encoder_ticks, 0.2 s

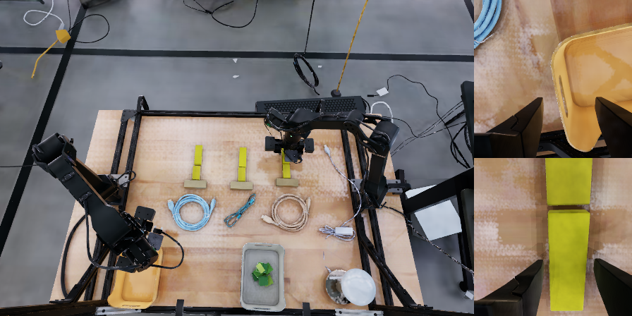R joints -33 110 67 -45 0 -122, 191 -179 21, 0 1 -100, -1 100 1, 37. L joints -45 84 62 -69 0 -34, -175 298 126, 1 1 -100, -98 19 -1, 37. Camera -298 11 1043, 41 0 -91, 2 -100 1
1672,3305,2808,1541,2047,656,37,1537,3008,2754,1267,2049,1657,37

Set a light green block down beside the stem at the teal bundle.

1682,3260,2860,1439,2047,665,37,1537,3008,2754,1267,2049,1657,37
